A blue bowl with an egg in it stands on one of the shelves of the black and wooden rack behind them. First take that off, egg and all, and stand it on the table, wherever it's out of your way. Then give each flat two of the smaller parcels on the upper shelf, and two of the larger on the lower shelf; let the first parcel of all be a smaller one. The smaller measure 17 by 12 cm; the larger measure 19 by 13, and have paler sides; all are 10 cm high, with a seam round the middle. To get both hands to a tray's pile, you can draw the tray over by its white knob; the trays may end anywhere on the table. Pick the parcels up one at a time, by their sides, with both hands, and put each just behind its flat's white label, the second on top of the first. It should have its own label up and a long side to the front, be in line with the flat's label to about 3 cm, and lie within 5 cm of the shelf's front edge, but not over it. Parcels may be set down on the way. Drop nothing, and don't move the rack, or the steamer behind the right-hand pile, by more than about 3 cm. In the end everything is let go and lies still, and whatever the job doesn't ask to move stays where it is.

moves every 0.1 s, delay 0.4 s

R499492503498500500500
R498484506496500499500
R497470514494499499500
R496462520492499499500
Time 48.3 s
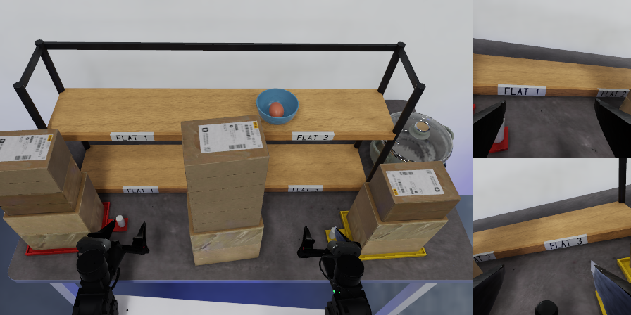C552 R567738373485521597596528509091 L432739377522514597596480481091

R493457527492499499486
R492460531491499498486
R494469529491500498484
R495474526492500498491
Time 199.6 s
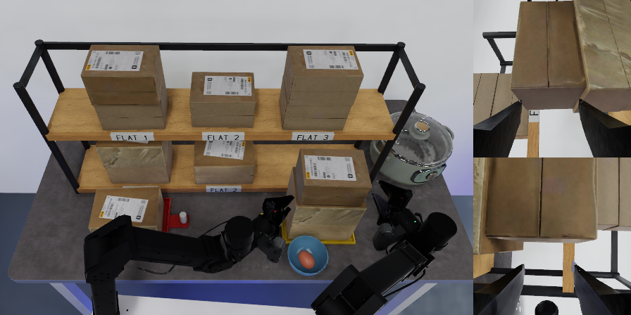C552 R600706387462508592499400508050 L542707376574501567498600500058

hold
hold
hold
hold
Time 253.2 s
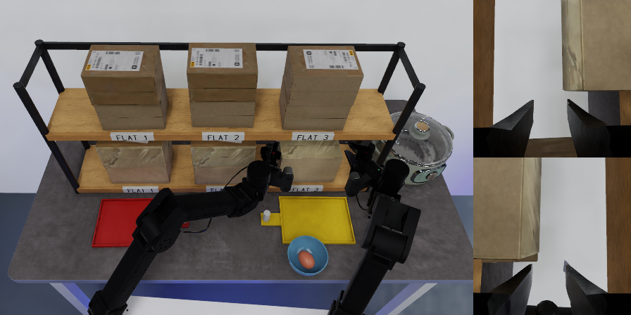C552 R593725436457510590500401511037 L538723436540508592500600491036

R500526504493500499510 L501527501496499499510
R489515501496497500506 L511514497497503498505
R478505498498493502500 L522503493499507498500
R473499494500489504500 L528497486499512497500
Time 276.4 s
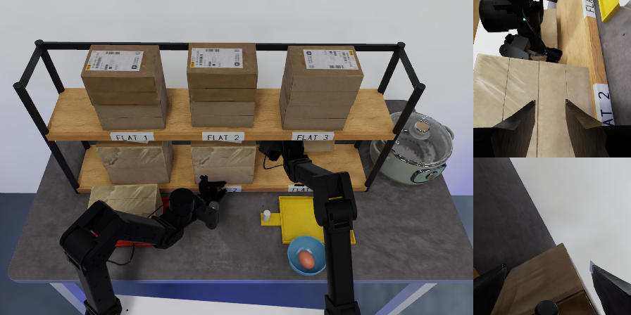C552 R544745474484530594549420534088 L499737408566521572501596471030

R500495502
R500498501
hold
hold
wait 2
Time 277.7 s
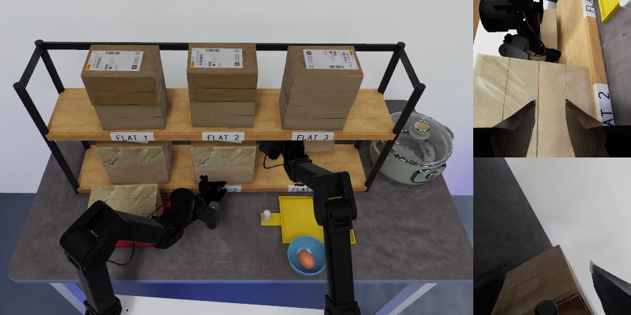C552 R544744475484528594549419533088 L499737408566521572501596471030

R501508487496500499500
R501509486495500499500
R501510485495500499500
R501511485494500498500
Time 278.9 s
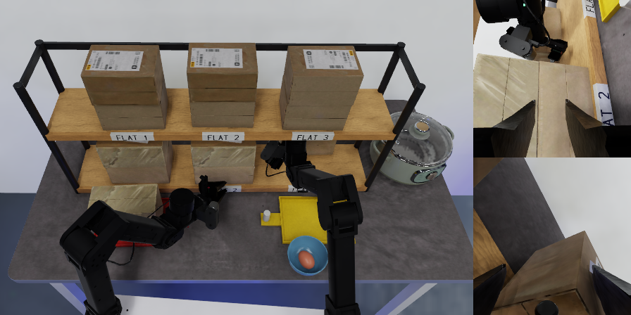C552 R545747465483536592548422540088 L499737408566521572501596471030

R501527480490500498500
R501527479490500498500
R501526480490500498500
R500526484490500498500
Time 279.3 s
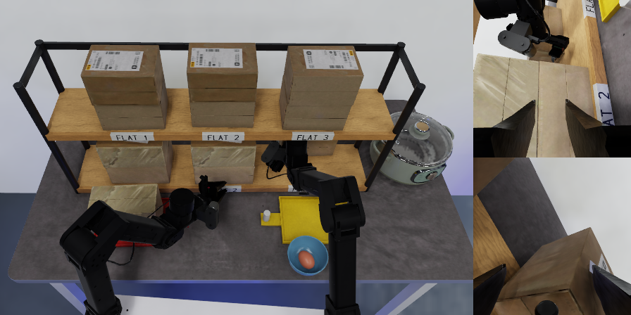C552 R545747462483538591547422541088 L499737408566521572501596471030

R500526484490500498500
R500526482490500498500
R500526483490500498500
R499526483490500498500
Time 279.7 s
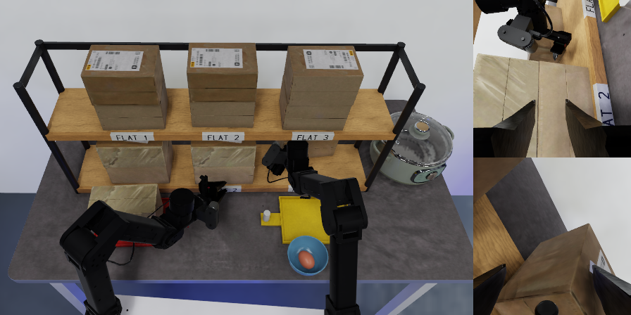C552 R546747459484538591547422541089 L499737408566521572501596471030

R499526483491500498500
R499526484491499499500
R499525487490499499500
R499526488490499498500
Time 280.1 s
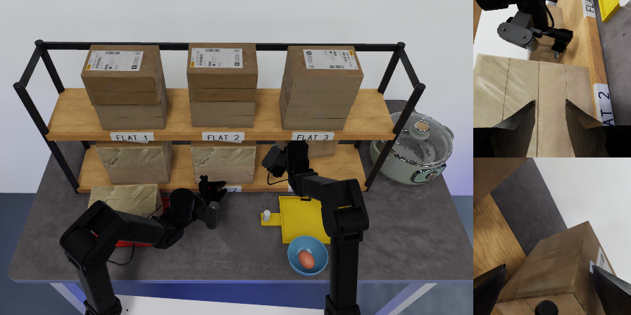C552 R546747457484538591547422541089 L499737408566521572501596471030

R499526488490499498500
R499525489490499499500
R499525489490499499500
R498524489490499499500
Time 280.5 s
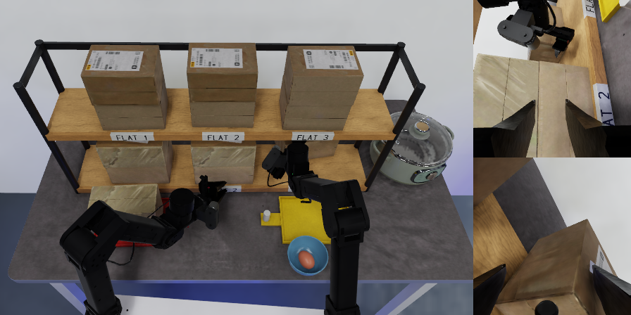C552 R546747456485538591547422540089 L499737408566521572501596471030

R498524489491499499500
R499524486491499499500
R499524483491499499500
R498523482491499499500
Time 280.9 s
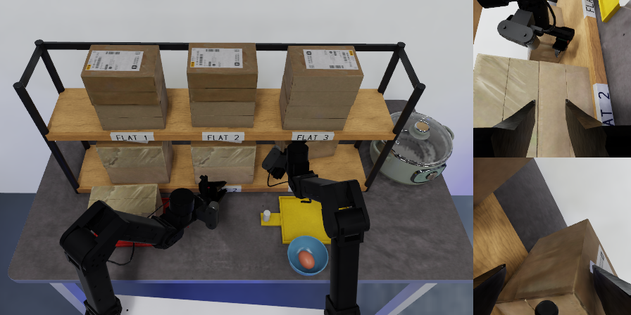C552 R546747456485538591547422541089 L499737408566521572501596471030

R498523481491499499500
R498518486493499499500
R498513491495499499500
R498508495497500499500
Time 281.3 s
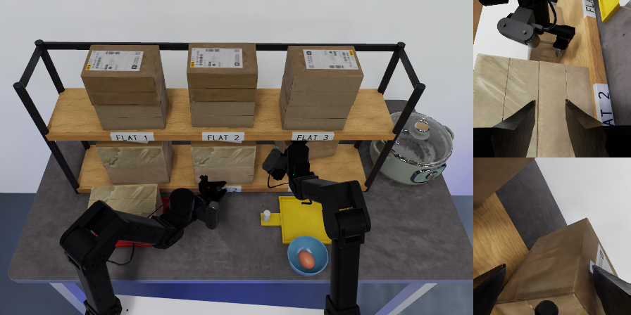C552 R546747454485538591547422541089 L499737408566521572501596471030

R498501497499500500500
R498497498500500500500
R498493499
R502492493500499498500
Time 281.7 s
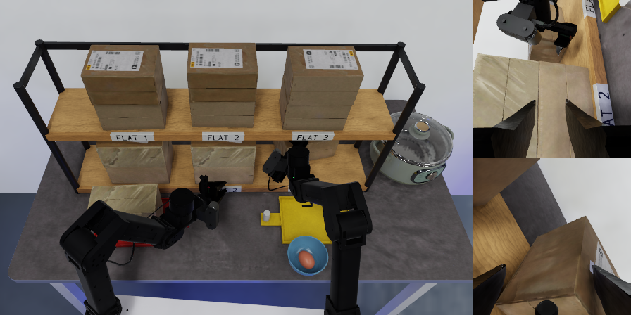C552 R546747452485538591548422541089 L499737408566521572501596471030

R505490488499499496500
R514492487500499491500
R521492489502499488500
R526493494503498485500
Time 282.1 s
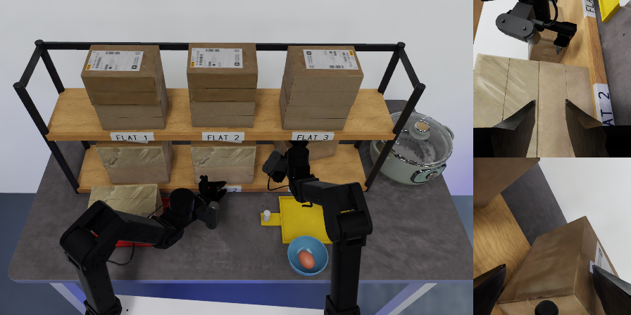C552 R546746452485539591547422541089 L499737408566521572501596471030

R526492498504497484500
R526493502504496482500
R526493504505495481500
R526492506505495480500
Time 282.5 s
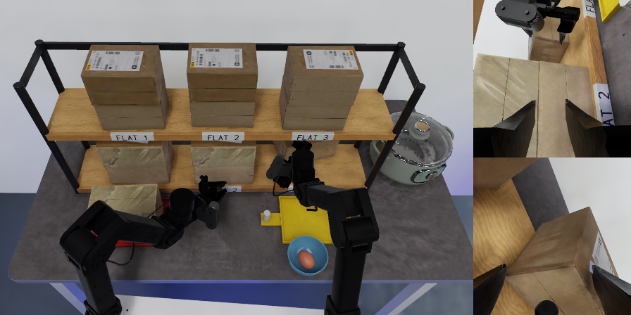C552 R551747446488543589538419544088 L499737408566521572501596471030

R526492507504495480500
R524492507504496483500
R524492506504497487500
R523491506503497487500
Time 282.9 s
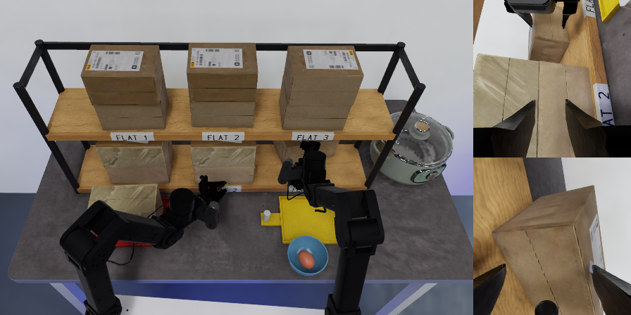C552 R561747446493543590518412544088 L499737408566521572501596471030

R522489507503497486500
R524489509503496484500
R526491509503496482500
R527491508503496481500
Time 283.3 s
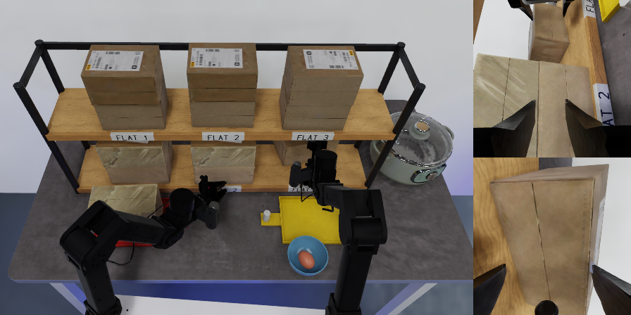C552 R571748448497543590499410543088 L499737408566521572501596471030

R525490508503496480500
R522489509503496481500
R520489510504496482500
R518489511504496483500
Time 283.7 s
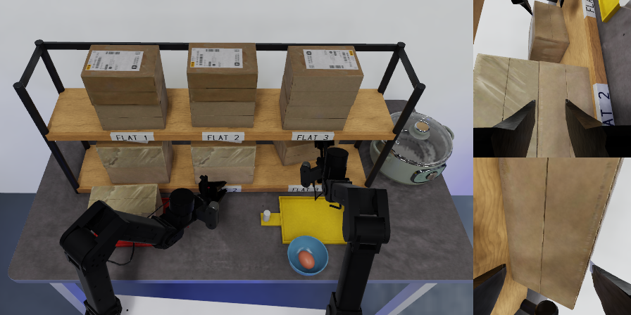C552 R581747450502542591481411542088 L499737408566521572501596471030

R517489512504497483500
R511490508503498488500
R508490510503498489500
R507491512504499489500
